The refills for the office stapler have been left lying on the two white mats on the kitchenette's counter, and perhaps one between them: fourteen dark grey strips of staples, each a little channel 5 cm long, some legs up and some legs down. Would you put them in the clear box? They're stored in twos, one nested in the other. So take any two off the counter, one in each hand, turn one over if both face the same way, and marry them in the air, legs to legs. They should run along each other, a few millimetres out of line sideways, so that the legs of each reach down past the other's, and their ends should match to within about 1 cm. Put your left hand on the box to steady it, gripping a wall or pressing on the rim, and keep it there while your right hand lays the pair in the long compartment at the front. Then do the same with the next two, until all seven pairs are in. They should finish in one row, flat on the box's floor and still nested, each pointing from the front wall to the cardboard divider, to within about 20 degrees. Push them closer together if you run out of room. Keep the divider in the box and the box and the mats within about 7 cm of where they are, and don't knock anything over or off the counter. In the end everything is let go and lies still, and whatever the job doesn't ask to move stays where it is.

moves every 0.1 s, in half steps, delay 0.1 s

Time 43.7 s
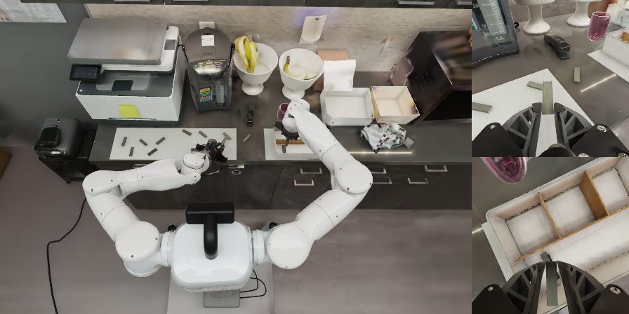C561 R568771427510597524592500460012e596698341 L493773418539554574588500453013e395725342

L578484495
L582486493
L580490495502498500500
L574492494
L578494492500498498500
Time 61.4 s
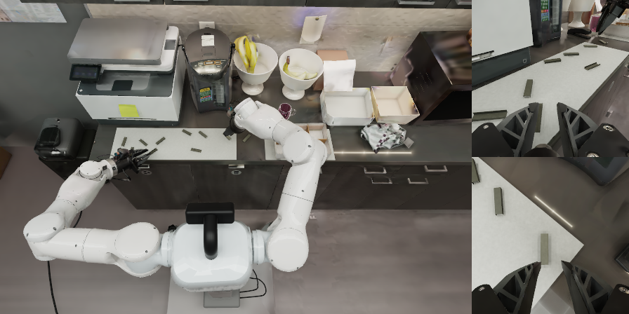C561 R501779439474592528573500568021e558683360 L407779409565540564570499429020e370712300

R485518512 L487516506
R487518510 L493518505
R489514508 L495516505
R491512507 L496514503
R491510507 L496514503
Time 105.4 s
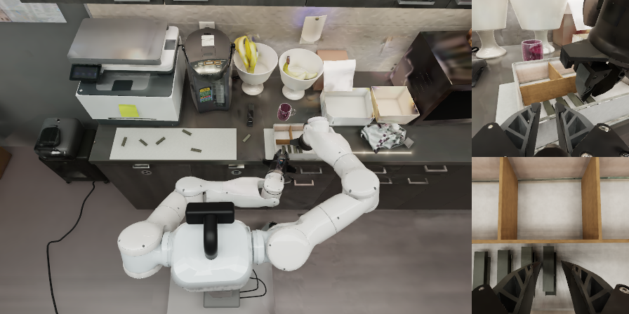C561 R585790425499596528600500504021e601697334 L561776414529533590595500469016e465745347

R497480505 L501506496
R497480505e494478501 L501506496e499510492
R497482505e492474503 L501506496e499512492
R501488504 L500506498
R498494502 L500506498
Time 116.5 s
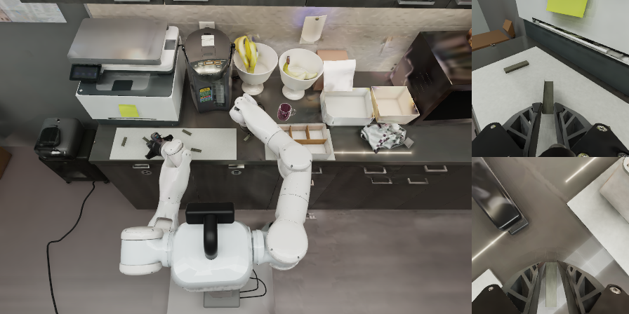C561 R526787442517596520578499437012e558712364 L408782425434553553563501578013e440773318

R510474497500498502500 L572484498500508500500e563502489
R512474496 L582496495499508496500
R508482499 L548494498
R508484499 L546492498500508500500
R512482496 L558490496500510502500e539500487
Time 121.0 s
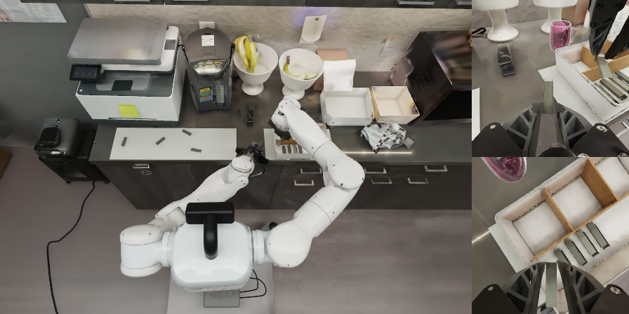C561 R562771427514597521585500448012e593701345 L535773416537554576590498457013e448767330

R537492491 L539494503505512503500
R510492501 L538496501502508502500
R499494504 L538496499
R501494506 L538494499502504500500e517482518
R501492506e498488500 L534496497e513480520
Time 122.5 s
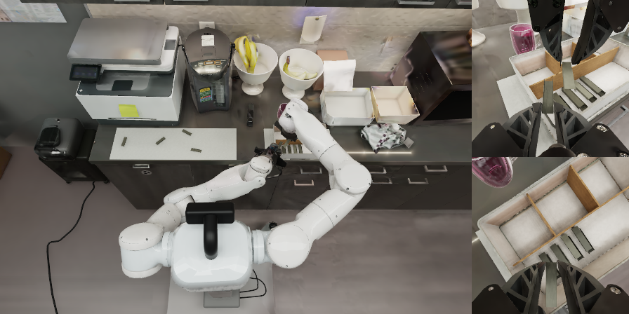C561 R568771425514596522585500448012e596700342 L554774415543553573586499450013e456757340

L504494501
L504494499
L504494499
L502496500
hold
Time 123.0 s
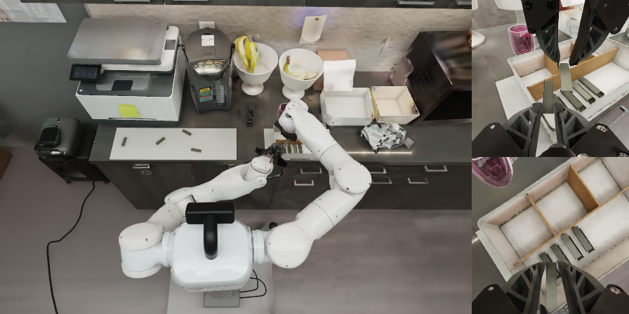C561 R568771425514596522585500448012e596700342 L555774415543553573586500450013e457756340

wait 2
L515496492
L526496484498502502500
L524496485
L516498488
L513500488e505490507
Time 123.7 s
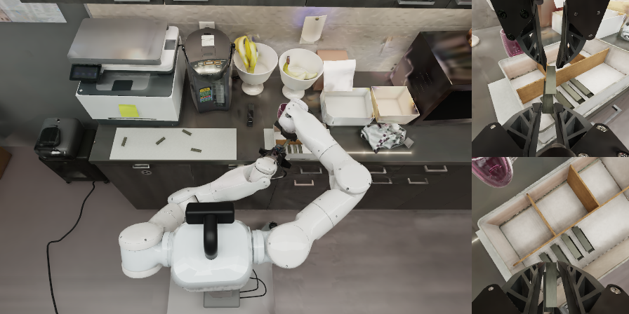C561 R568771425514596522585500448012e596700342 L559772413543554572586500448013e460756340

L511498494e504486514
L507490507
L503488510
L505488505
L501492508
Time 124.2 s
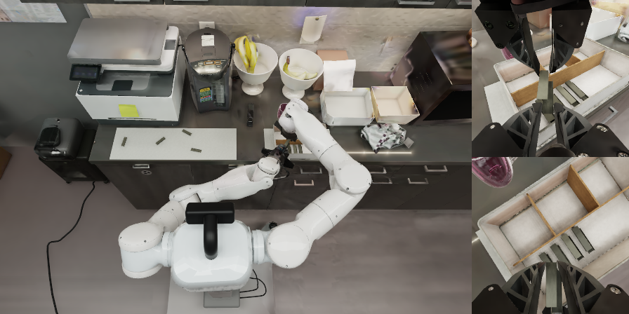C561 R568771425514596522585500448012e596700342 L562771413543554572586501448013e461753342

L500496512
L500498512e496484515
L501498508e496484515
L499498506
L497498505
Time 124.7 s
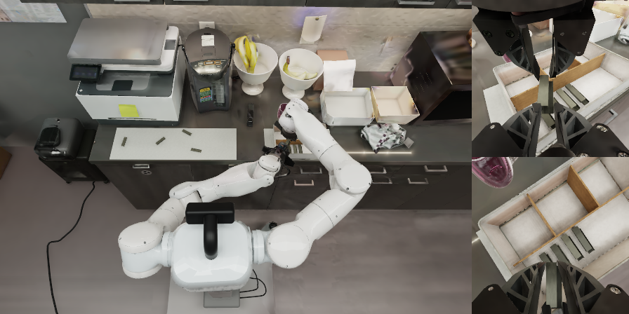C561 R568770425514596522585500448012e596700342 L562770414544554572585500448013e461751344

L499498504
L499500504
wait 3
R504500497500498500514
R506500497500498500513
R501502494498500502508
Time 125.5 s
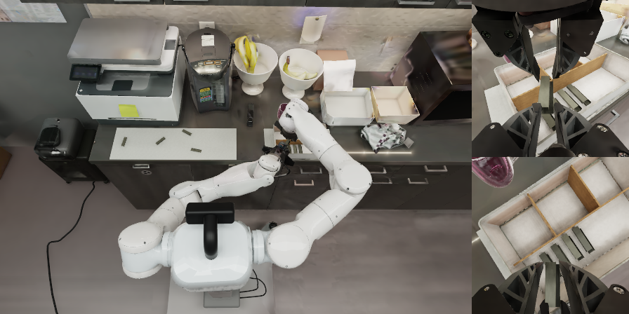C561 R568770425514596522586500448019e596700341 L562770415543554572586500448013e461750344

R495504491
R495504491498500502500
R497502492
R499500496498500502493 Le493492509
R500500498500500502493 Le493490509
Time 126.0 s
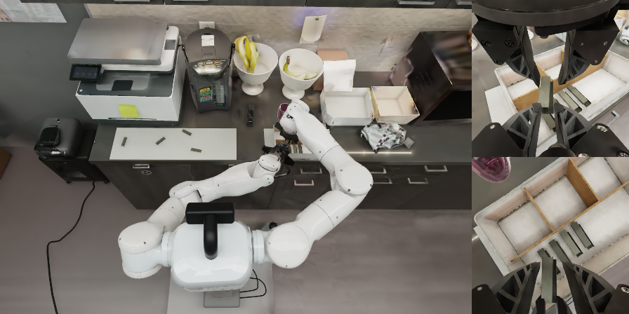C561 R568771423512597521586501448022e597700341 L562770415543554572586500449013e461750345

R502500500500502500489
R502500500500500500492
R502498500500500500494
R502498500500500500495
R502498500500500500495 L498500500500500500514
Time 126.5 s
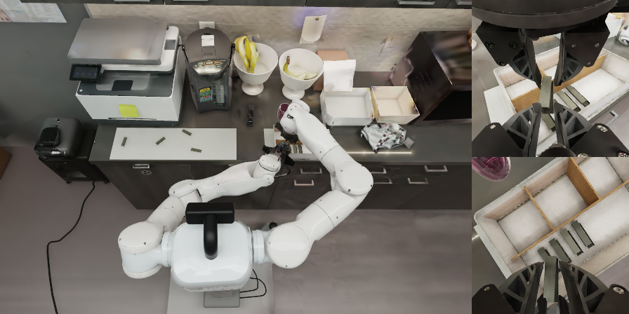C561 R568771423511597521585501448016e597700340 L562770415544554572586500448013e461749345

R502498500500500500505
L498500500500500500496
L504498497500500500489
L502498498500500500493
hold
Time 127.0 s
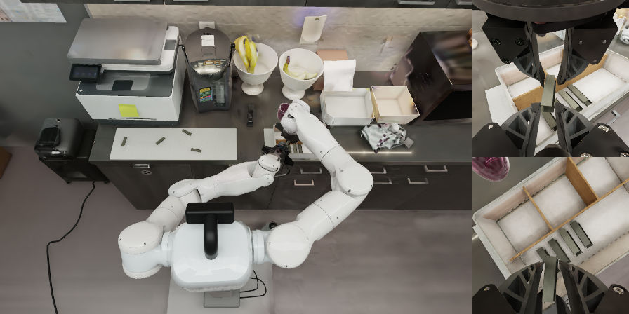C561 R568771423511597521585501448016e597700340 L562770415543554572586501449015e461749346

hold
hold
L499500496500500500516
L497500494500500500516
L494502489500502500509
L492504483e484502504
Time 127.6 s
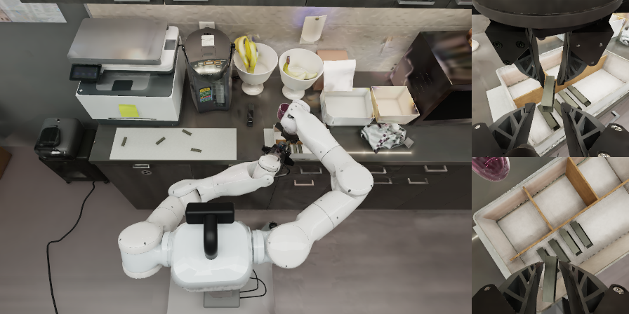C561 R568771423511597521585501448015e597700340 L561769414543554573586501449029e460749345

R512500502500486500500 L496514488509494493500e488510498
R527502502502474500500 L504520499522488487500
R543502504502472500500 L507536495525488489486
R547504504500470498500e517498477 L509538495523490489486
R553504505500470498500 L509536493511496494492
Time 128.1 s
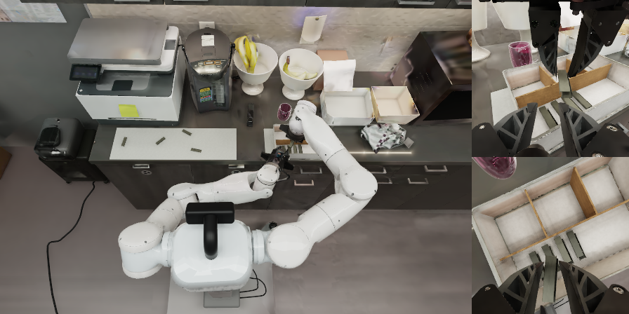C561 R574771424508597523594501465015e600701337 L561772414541537583590500456021e459753344

R557504504500470500500 L505536493
R557506504500470500500 L502520498
R553506503500470500500 L501510496
R545508502500470502500 L501508496
R556506498499466496500e478404499 L501508496
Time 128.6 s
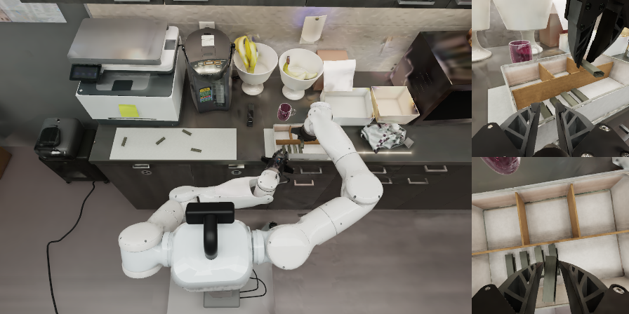C561 R584773426500597526600502493015e602698333 L562776414541534585590500457016e459754342

R562526494499480496500e482442502 L501510496
R549544491497492496500e487476508 L501508496
R529556490 L501508496
R506554497 L501508496
R502538498 L501508496
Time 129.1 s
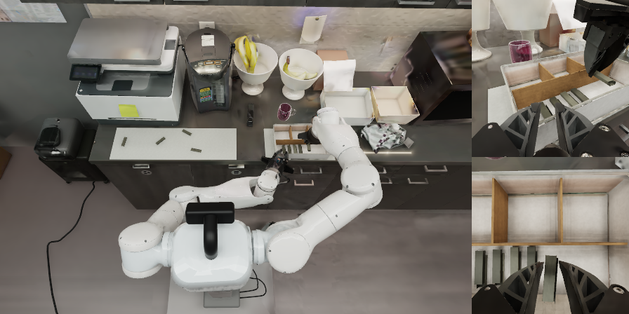C561 R592781426498597526600500505015e599689335 L562776414541534585590500457016e459754342

R502530498 L501508496
R500530502e486492516 L501508496
R500524500e484486514 L502508498
R506516497 L502508498
R504516499 L501508496
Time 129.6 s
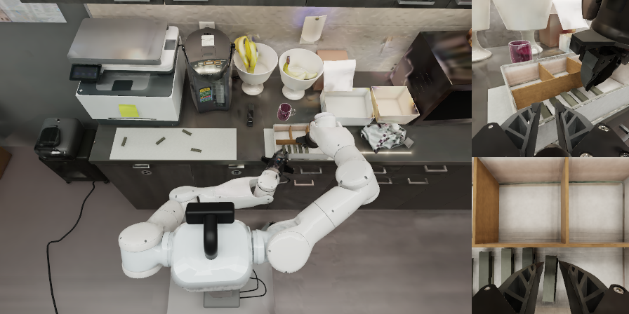C561 R592788426499597525600500505015e596689338 L562776414540533585590500457015e460754342

R502512498500500500514 L501508496
R502506498500500500506 L501508496e499494506
L501508496e499494506
L500506498
L498508498
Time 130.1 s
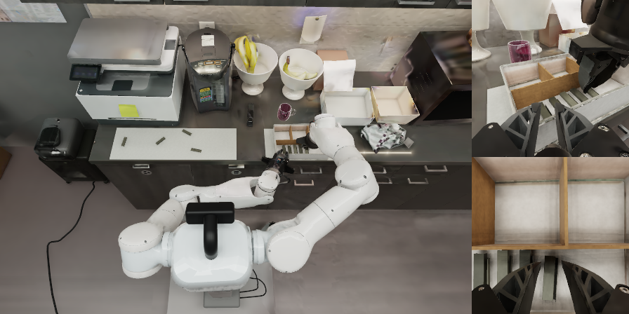C561 R592789426499597526600500505022e596689338 L562776413541533585590500457015e460754342

L498508498
L498508498
R500496498 L498508498
R498488498 L498508498
R498484500e488476504 L498508498
R500484502e485474506 L498508498
R504484501 L498508498
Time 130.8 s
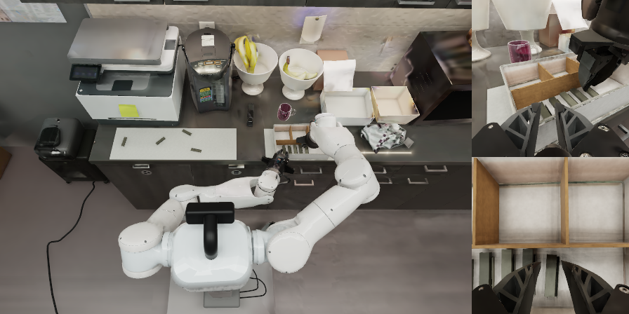C561 R592787426498597526600501505022e596687338 L562776413541533585590500457015e460754342

R502486500 L498508498
R500490502 L498508498
L498508498
L498508498
L498508498
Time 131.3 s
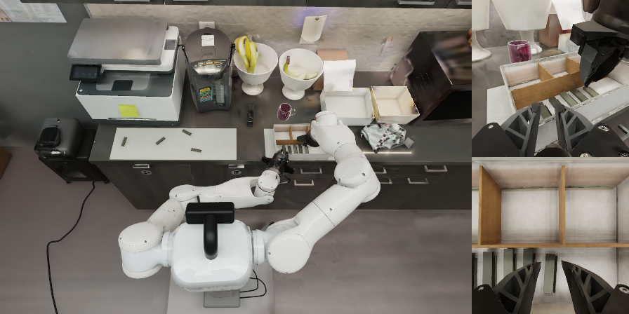C561 R593785426499597526600500505022e595684337 L562776413541533585590500457015e459753343

L498508498
L498508498
L498508498
L498508498
L498508498
L498508498
L498508498
L498508498
L498508498
R500476498 L500502500
R500452498 L500496502
R488434500 L496482503
R479430497 L492470501
R482450498e483460494 L492468503
R468472500e474460503 L467474509
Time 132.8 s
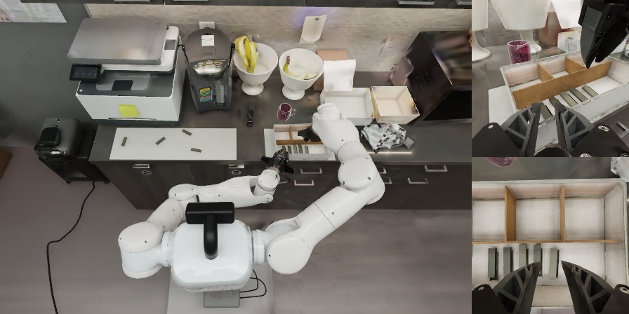C561 R590772426498597526600501504022e595680335 L562774413541535584590500456015e458753343

R453484494 L439482510
R449488495 L431486515
R449494497500494500500 L429492514
R445500497500494500500e471474512 L427496510
R439500498500494500500e464472515 L421500513
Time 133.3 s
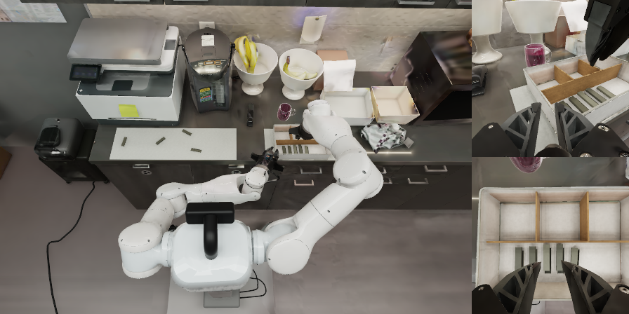C561 R579769425498597526600501506022e589673336 L549772414541535584590500456015e445754344

R443502496500494498500 L421498513500500500500
R445504495500492500500 L421498513e419488501
R441504496500490500500 L419496513500502500500
R439504498500490500500 L421494513500502500505
R439504496498490500500 L419496513500500500505
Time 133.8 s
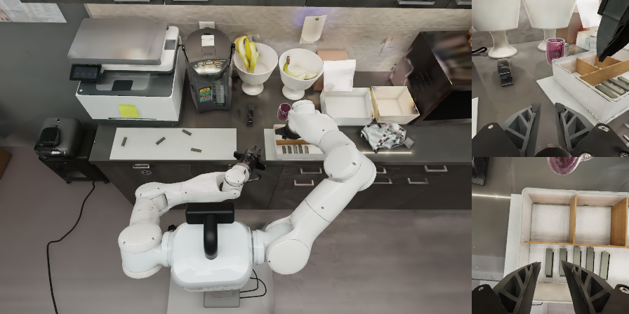C561 R564769425497597526599500512022e583668339 L530774415543537583589500454016e427753344

R441504496500490500500 L421494513
R439504498500486500500 L419496513500502502500
R439506496500484500500e468490514 L419496511
R439504496500486500500e468490514 L417494513500500500500
R443504494500484498500 L421494513500502500500
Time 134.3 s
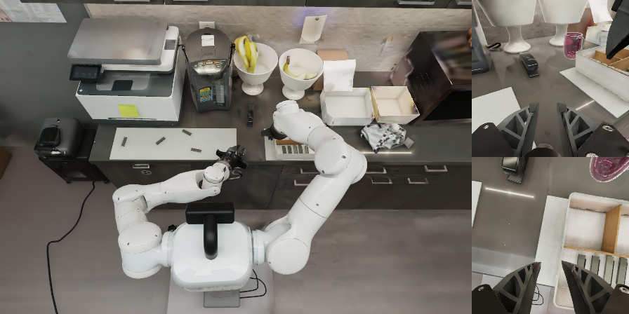C561 R549770425494597525597501522022e576666343 L512775416545538581588500452020e409749339

R441506496500482500500 L419494513
R439506496498482500500 L417492513500502502500
R441506496500482500500 L419492513
R439504500500480500500 L417490515500502502500
R441506496500480500500 L421494513
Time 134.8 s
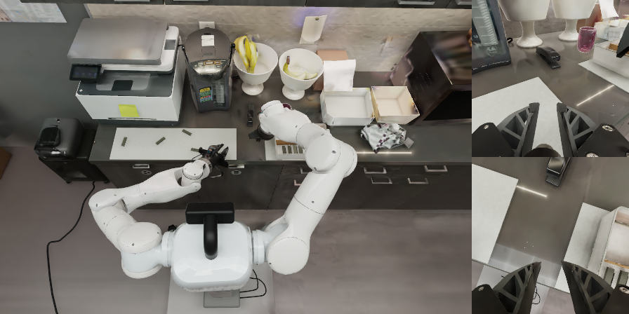C561 R534771424490597524593500537022e570666346 L493776418547541578586499449020e393742331

R441506498500478500500 L419492515500502502500
R441506498500476502500 L421492511501504504500
R439506498500478502500 L417490513501504504500
R441506498500476500500e466502515 L419492513500502502500
R439506498500474500500e462502515 L417492515500502502500
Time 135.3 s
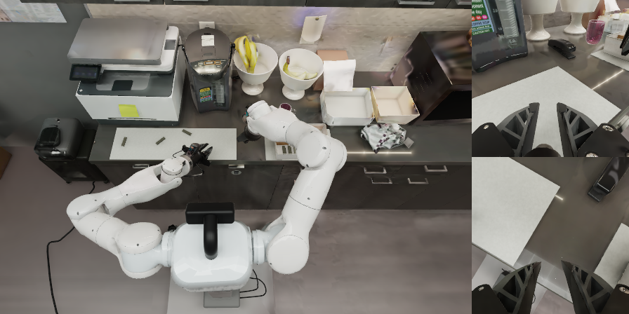C561 R519772423485597521583501555022e564668350 L475777419551544574583499444020e382733322

R443506500502474500500 L419494515499504504500
R443508500502474500500 L415492515
R439506498500474500500 L417492515501502504500
R439506498500476500500 L421494513501504504500
R437506498500476502500 L419490515501504504500
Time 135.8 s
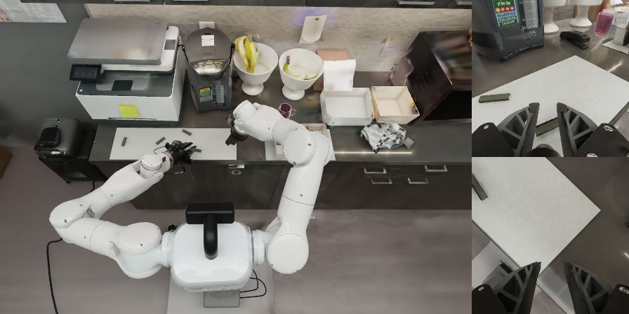C561 R504774422481597517568500573022e556670354 L456778420553547570580499440020e376726314

R433506497500474502500 L419492515
R443506500500480500500 L433490515502502502500
R441506500500478500500 L437492511501504504500
R433506499502474500500 L429492512501504504500
R453504498502484502500 L447490513
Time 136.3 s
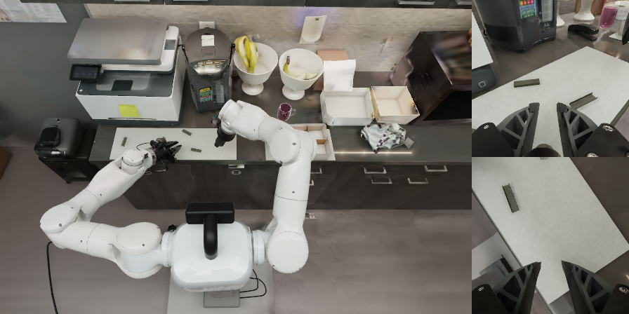C561 R489776421478597513551500586022e546673358 L440779421556550567577499437020e374721309

R458504500500486502500 L453492512502500502500
R450506501500480500500e456514506 L451492509500506502500
R441506498500478500500 L437492513
R452506502502480500500 L441490514501502504500
R458506504502484500500 L451492511
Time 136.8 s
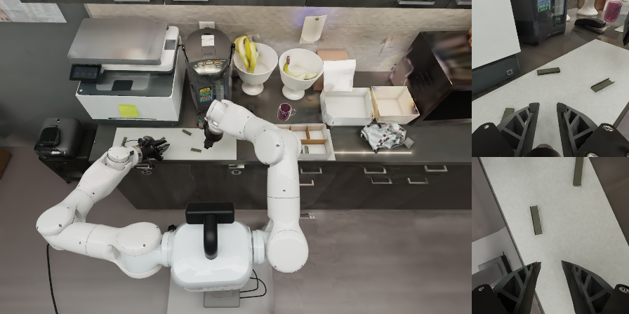C561 R476777420476597509535500594022e536677359 L426779422557552564575499434020e373719308

R460508501500486500500 L453492510502502502500
R462508501500488500500 L461494509
R466508503500490500500 L461494511502502502500
R472508502500492500500 L469496510
R476510503 L473498512
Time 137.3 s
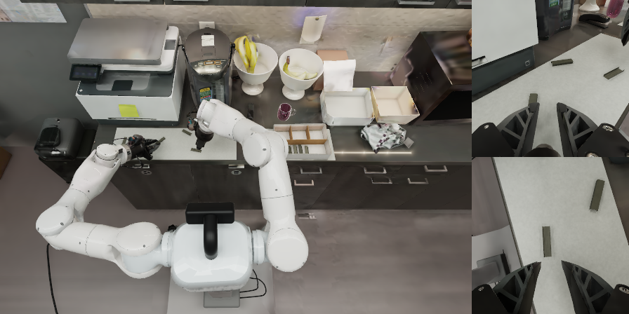C561 R466779420475597505524501597022e528682360 L416780423557553562574499433020e373719308

R476514503 L483504510
R480516503 L489510510
R484516502 L495510509
R488514504 L497510508
R490512503e501518506 L497508508
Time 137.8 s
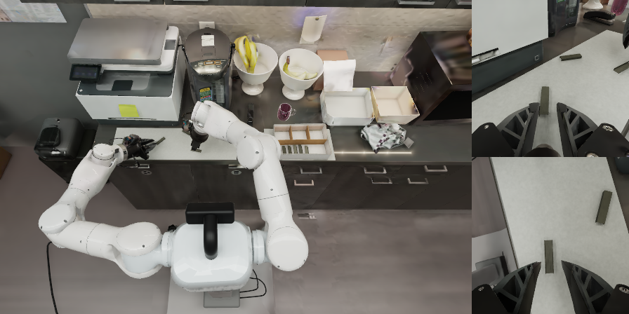C561 R460782421475597505523501597022e524686361 L412782425557553563574499433020e373720310

R490510503e501518506 L497508506
R486508500 L497506506
R486508502500498502500 L497506506
R492506501 L499502506
L503498504
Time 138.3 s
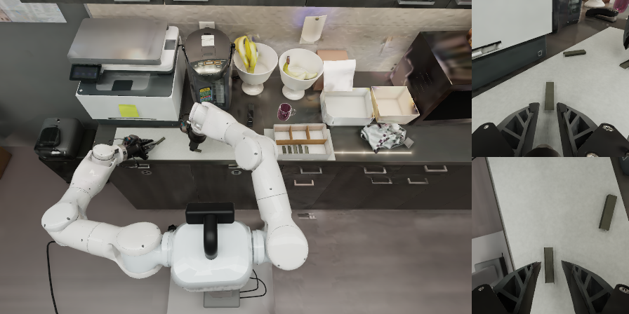C561 R458784421475597505523501597022e522690361 L410785426557553563574499433020e374722311

L505496503
L503496504
L502494502
L502494502
L502496502
L500496502
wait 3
R490514499502496500500 L505510507498500502500
R480528501502494500500 L512524513
R481532496 L514528512
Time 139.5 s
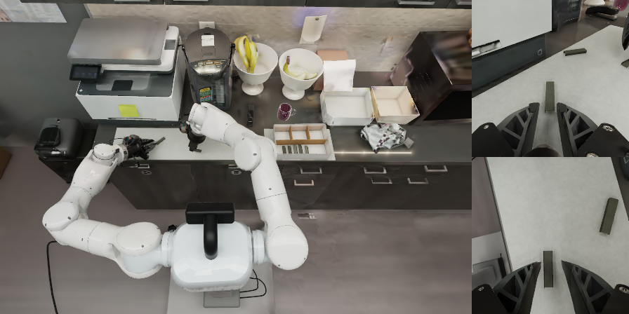C561 R456786422474596506521500598022e521692361 L411786427557553563574500433020e375722312

R490526501 L511528505
R496514503500500498494 L504520501
R500508500500500498494 L502514500
R502504500500500500489e508508503 L500508498500502500489
R502504500500500500492e509508505 L500508498500502500489
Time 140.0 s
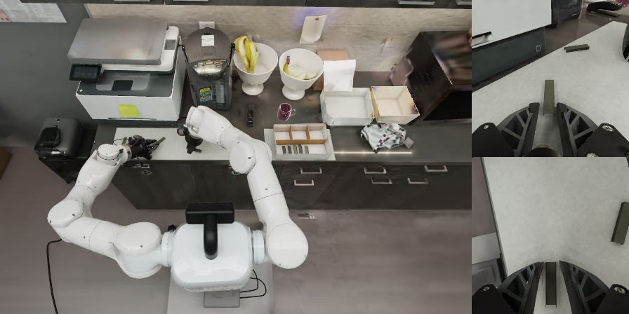C561 R454790422475597506519499598015e518696361 L413790429557553563574500432017e376724315

R497504494 L500506498498500500494
R497504494 L502506498
R507480495 L504482497
R516456496 L508458497
R537448503502510500500 L532450498502500500505
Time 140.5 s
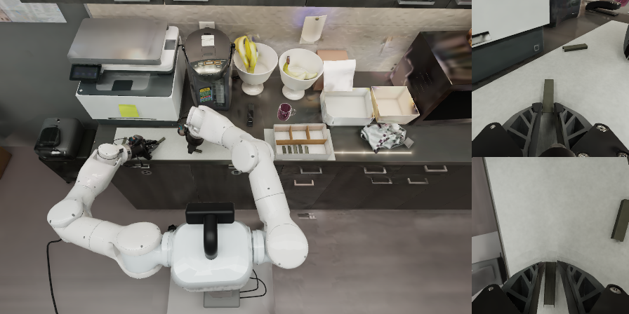C561 R456789421475597505519500598012e521695362 L413788428557554561573500432013e376724314

R551456505506516501500 L552454497
R554464499504516501500e573454502 L563466491
R552472495505518503500 L564472493
R552478497505522503500 L570480493500498500500
R558482496504522501500 L574484492
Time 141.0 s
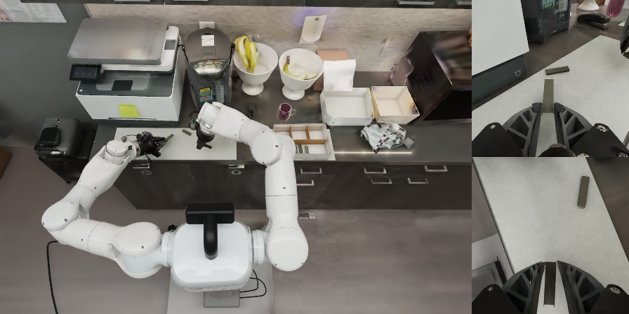C561 R469780423475596513535496593012e536684362 L426780427557554562574500433013e374721312

R534488497504512501500 L550488493
R534488497502512502500 L550488495
R546484500503520504500e540472484 L560486496500498500500
R563480506506524503500e548466481 L580482493
R543488502504514501500 L552486495
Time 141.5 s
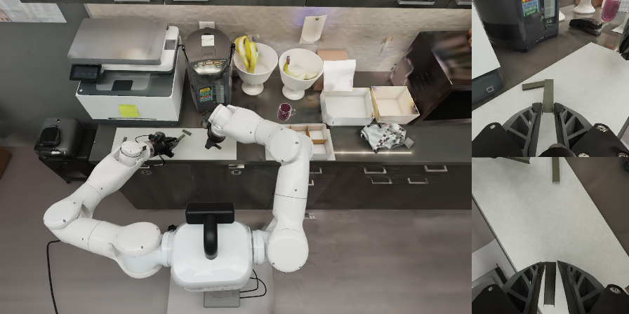C561 R482777423476595520552495586012e549679360 L441777425555554563575500434013e375722314

R538490499502514502500 L552488495502500498500
R549486501503520504500 L560486494
R563484504505524503500 L581484489500500498500
R538490501504514501500 L552490493
R538490499502514502500 L554490493
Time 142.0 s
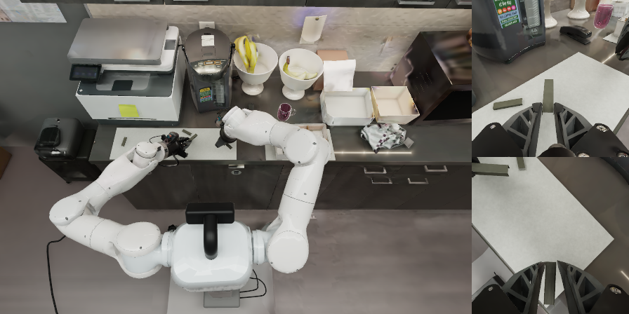C561 R494774423478594527566494575012e559674356 L455774424555554564576500435013e377724318

R551486501502520502500e530482480 L560488494500496500500
R565484505502524502500e537482477 L582484491
R539490503502514502500 L555488492
R541492503502514502500 L554488493500500498500
R551490501501520504500 L560486496500496500500
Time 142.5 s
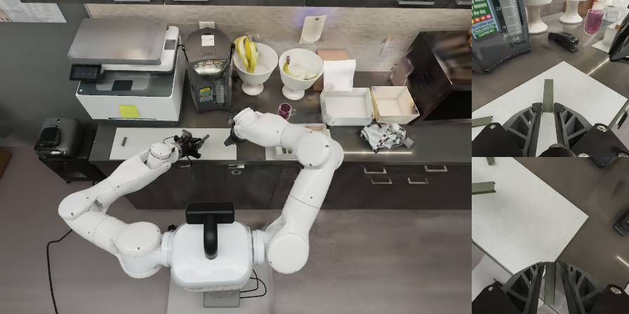C561 R506772424481593531577494564012e566672352 L468772423553554565577500436013e381728323

R565488505503524504500 L583482489502498498500
R539492503502514502500 L555488492
R538494501500514502500 L555492491
R551494503501520504500 L562494494498496500500
R565494505501524504500 L581488489
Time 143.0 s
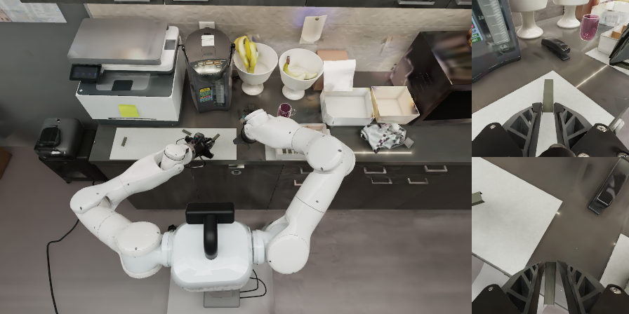C561 R519771424484592535587497549012e574671348 L482770422551554567580501439013e387732330

R538494501500514502500 L557490490
R537494503500514500500e527510488 L555492492500498498500
R545496504500520502500e530512486 L562494494
R551496503501524504500 L583492487500498498500e554516541
R531496502500514502500 L553496491
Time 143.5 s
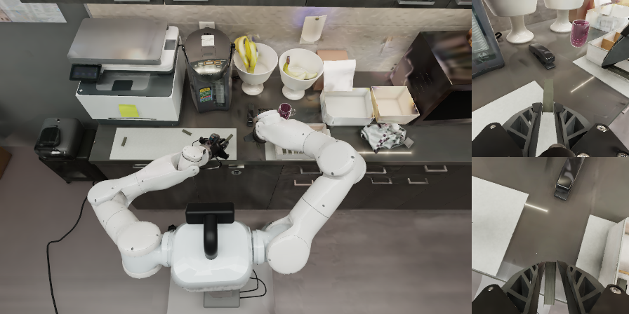C561 R531771425489592537595499532012e581672344 L497768420549554569581500442013e397737338

R531496502500516502500 L555496491500500500500
R541496503498522502500 L562498496500496500500
R547496504498524502500 L575498488
R547494508500528502500 L577500488500498500500
R549494507498532502500 L577502490500496500500
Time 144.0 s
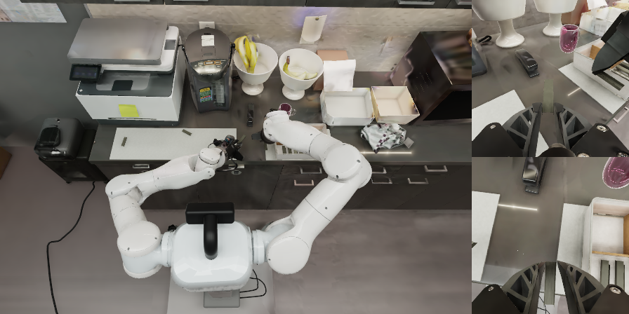C561 R541771424494593536599501514012e584673341 L512767419547553571583501445013e409740345

R535494505498522502500e517512494 L563502487
R537494507498524502500e518516496 L559502488498498498500
R539496505497532505500 L563502491
R541494507496538503500 L573502486498498500500
R541496507494538501500 L565502489
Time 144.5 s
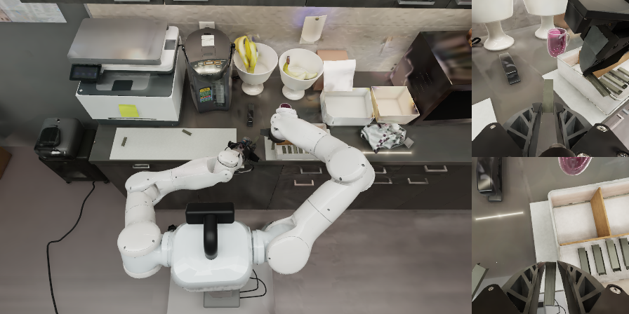C561 R552771425501594533599504486012e587675340 L527767417544553572585500448013e424743350

R537496507492536499500e506524511 L559502490
R537496505492538499500e514538512 L553500491500498500500
R525496507494534501500 L548500494
R521496507496528499500 L545500492
R533496508498518502500 L538500495
